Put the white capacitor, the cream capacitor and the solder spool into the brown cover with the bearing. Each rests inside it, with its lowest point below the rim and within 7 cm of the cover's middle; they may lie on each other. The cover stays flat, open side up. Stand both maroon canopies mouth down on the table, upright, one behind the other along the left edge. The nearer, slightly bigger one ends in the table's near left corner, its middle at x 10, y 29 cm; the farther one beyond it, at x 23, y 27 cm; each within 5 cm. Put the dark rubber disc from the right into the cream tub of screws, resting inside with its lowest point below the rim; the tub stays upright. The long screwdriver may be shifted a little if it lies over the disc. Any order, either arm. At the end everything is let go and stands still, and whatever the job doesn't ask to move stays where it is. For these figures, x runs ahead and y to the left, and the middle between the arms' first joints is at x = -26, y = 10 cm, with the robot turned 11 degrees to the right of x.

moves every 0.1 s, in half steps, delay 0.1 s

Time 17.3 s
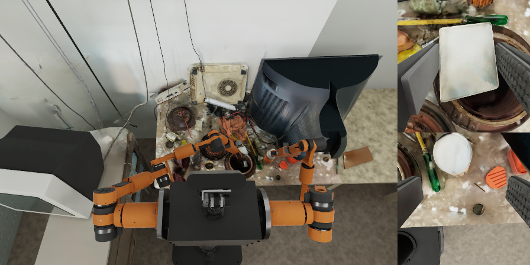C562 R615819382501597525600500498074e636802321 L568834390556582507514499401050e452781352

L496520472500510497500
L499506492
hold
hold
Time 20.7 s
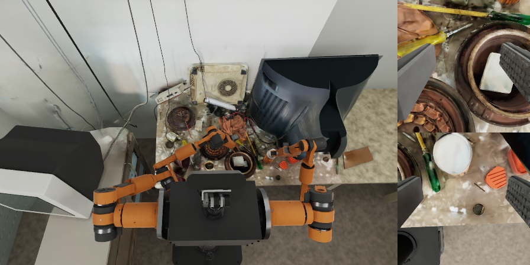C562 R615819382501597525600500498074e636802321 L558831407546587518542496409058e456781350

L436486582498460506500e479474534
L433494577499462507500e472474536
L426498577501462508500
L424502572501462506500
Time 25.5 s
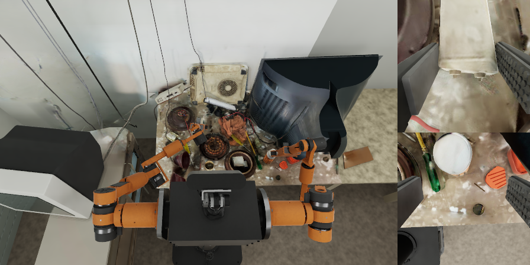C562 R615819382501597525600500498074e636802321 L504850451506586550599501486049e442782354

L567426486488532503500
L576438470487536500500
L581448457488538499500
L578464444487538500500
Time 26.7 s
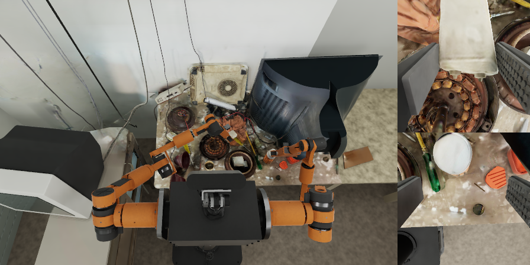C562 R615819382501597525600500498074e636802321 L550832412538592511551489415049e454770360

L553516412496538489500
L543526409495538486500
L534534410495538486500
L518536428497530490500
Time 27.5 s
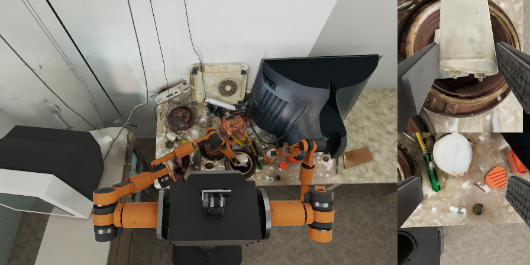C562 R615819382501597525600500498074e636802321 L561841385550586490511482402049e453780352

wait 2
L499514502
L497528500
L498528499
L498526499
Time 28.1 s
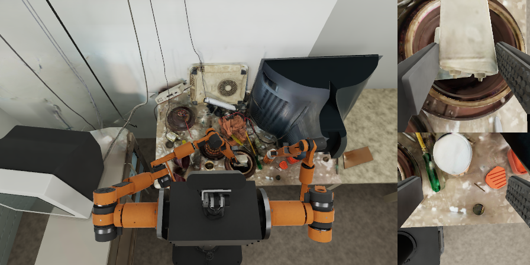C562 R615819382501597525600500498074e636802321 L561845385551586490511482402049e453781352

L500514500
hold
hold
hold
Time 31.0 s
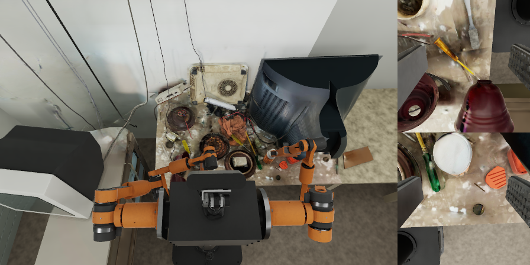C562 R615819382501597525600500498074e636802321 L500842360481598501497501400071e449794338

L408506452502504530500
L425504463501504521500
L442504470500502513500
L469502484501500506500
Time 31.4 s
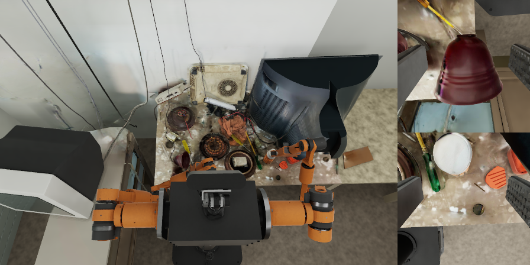C562 R615819382501597525600500498074e636802321 L484843352465594503494501400071e451802324

L494502495
hold
hold
L495526504
L489554507500496500500
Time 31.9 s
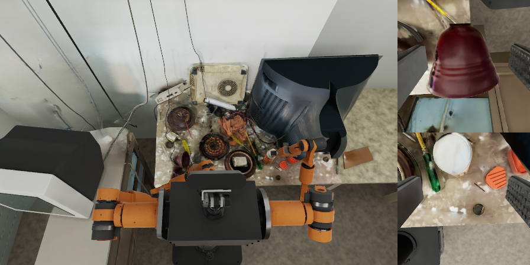C562 R615819382501597525600500498074e636802321 L483845351465594504494502400071e449804321

L487562507499494502500
L488560509499494502500e488512476
L489548504e495512471
L492536501
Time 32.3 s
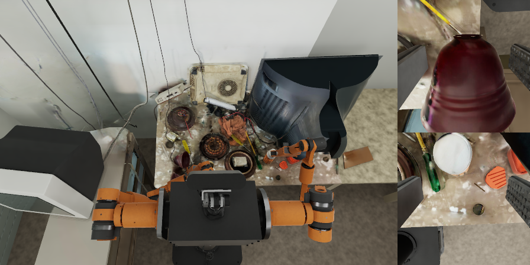C562 R615819382501597525600500498074e636802321 L480858353464593501498501400071e446806319

L492532501
L489532501
L494518501e499506484
L498504499e505504486
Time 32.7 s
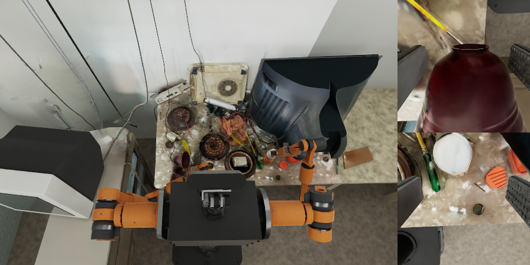C562 R615819382501597525600500498074e636802321 L478863353464593501498501400071e444807316

L501500498500498500495
L500500500500498500495
L500500500500500500495
L499500502500500500492
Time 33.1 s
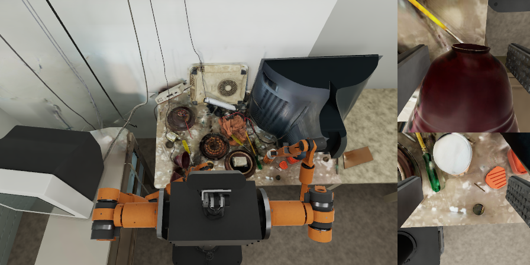C562 R615819382501597525600500498074e636802321 L478863353464593501498501400066e444807315

L500500500500500500492
L500500500500500500492
L500500500500500500492
L500500500500500500492
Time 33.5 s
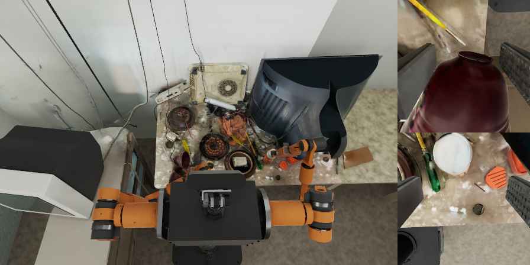C562 R615819382501597525600500498074e636802321 L478863353464593501498501400055e444807315

L500500500500500500493
hold
hold
hold
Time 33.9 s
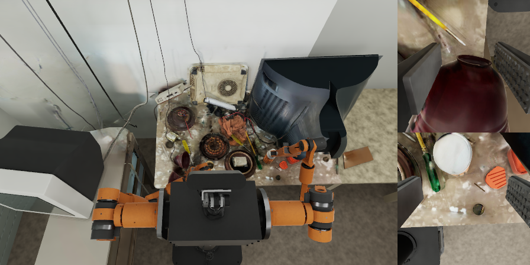C562 R615819382501597525600500498074e636802321 L478863353464593501498501400049e444807315

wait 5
L500500500500500500523
L500500500500500500523
L500500500500500500517
hold
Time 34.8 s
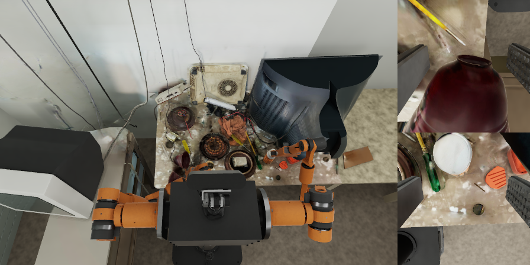C562 R615819382501597525600500498074e636802321 L478863353464593501498501400071e444807315

hold
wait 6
L490498497501518498500
L479498494501536498500
L475500496502522501500
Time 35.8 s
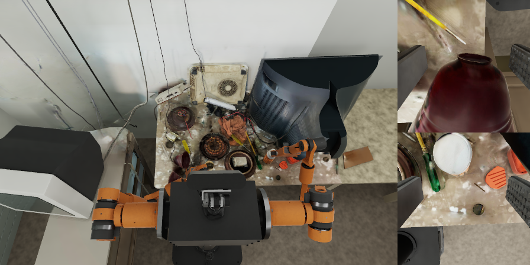C562 R615819382501597525600500498074e636802321 L477863353465594507485501401071e441808314

L476500502e495510471
L486500502e506508472
hold
L500500500500500500495
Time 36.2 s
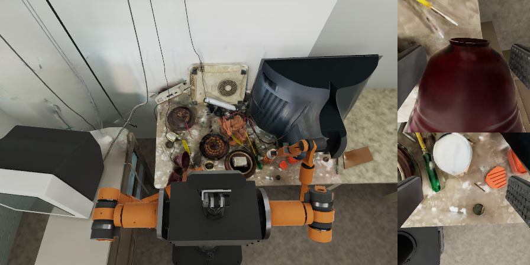C562 R615819382501597525600500498074e636802321 L473863353465593508482501402071e438810311

L500500500500500500495
L500500500500500500495
L500500500500500500506
hold
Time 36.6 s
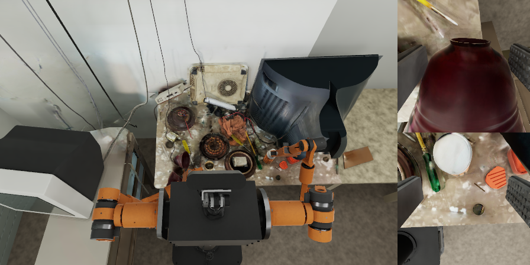C562 R615819382501597525600500498074e636802321 L473863353465593508482501402070e439809313

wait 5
L496466499490506497500
L493432499481512495500
L487430500469520488500
L480436500457530484500
L477448500455530480500
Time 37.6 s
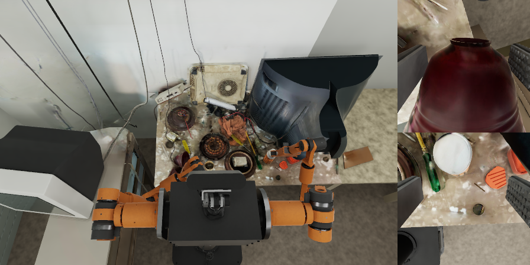C562 R615819382501597525600500498074e636802321 L470849352472595490465480408070e439806320

L476460499454530477500
L473468499457530474500
L472474501461528472500
L471480498460528469500e437476555
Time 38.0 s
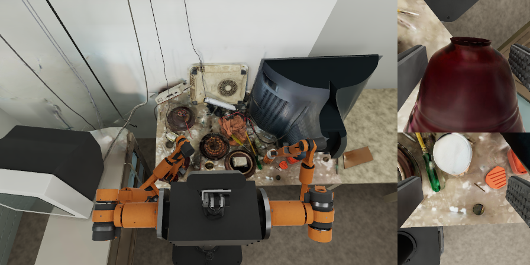C562 R615819382501597525600500498074e636802321 L465841352485592463439462430070e435802331

L473484499460526467500e428472558
L469488501463526463500
L472492501464524462500
L476494499466522459500
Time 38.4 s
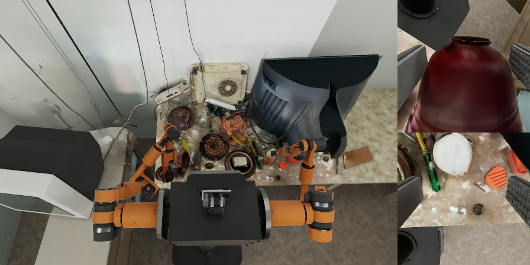C562 R615819382501597525600500498074e636802321 L458839351498579439416465457070e423796340

L474496500467520457500e446472534
L476504499469516456500e452470533
L476506502471514455500
L484508501478510463500
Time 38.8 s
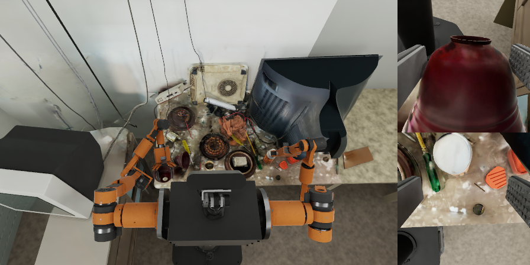C562 R615819382501597525600500498074e636802321 L453839351513560421403490477070e415791347

L490508500482506471500
L494504501491504485500
hold
hold
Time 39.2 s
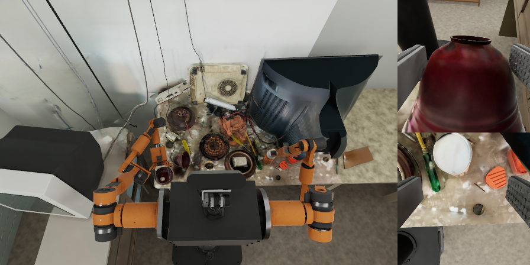C562 R615819382501597525600500498074e636802321 L451841351517552416402501480070e413788350

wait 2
L501516498500500500509
L501532498
L497524513
L493516525
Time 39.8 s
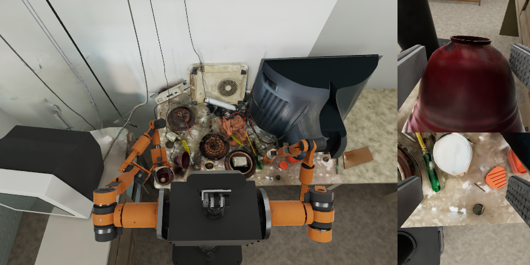C562 R615819382501597525600500498074e636802321 L451845352518551416402501480071e414786353

L494512534
L494512534
L494514534
L493516532
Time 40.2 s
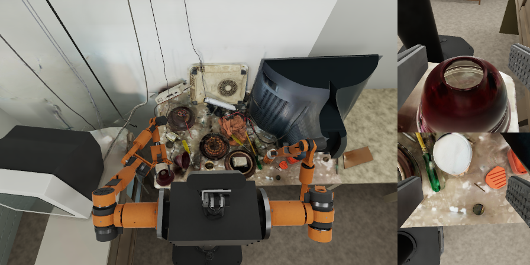C562 R615819382501597525600500498074e636802321 L449848359518552416402501480070e420776361

L497508520
L501496508
hold
hold
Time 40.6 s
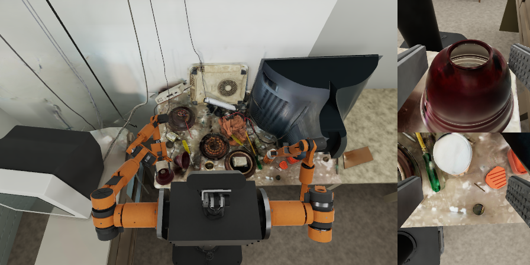C562 R615819382501597525600500498074e636802321 L449849361518552417402501480070e426767367

hold
L500500500500500500514
hold
hold
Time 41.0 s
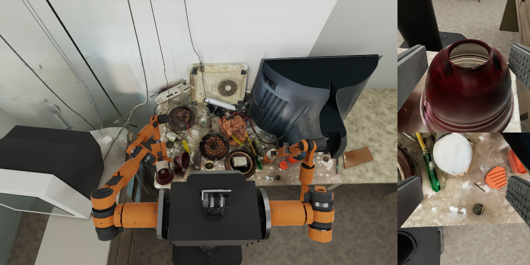C562 R615819382501597525600500498074e636802321 L449849361518552417402501480070e426768367

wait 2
Le506490505
Le506490505
Le506492505
Le508494503
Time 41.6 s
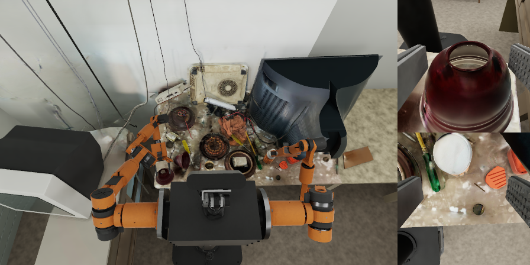C562 R615819382501597525600500498074e636802321 L449849361518552416402501480070e425768367

Le509494502
Le509494502
L499480504
L498458509
L501450518505494506500
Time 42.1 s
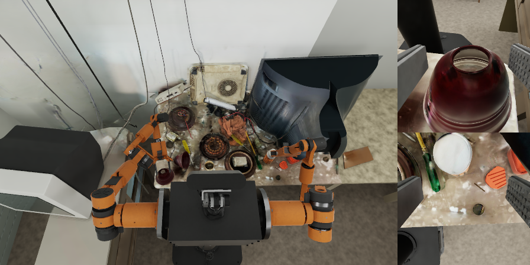C562 R615819382501597525600500498074e636802321 L449845362517552417402500480070e420771365

L508448529510488513500
L515470537518478522500
L521494544526466532500
L519500540527462531500
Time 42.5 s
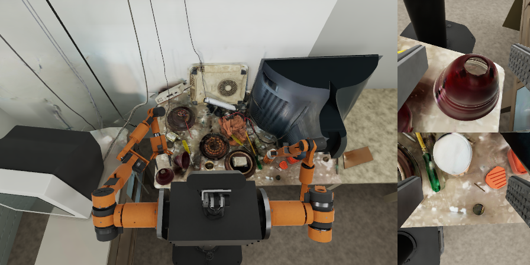C562 R615819382501597525600500498074e636802321 L453837370521566428409486461070e411777360

L519500537527462531500
L519502535526460528500
L519500535526458525500
L519500535526456522500
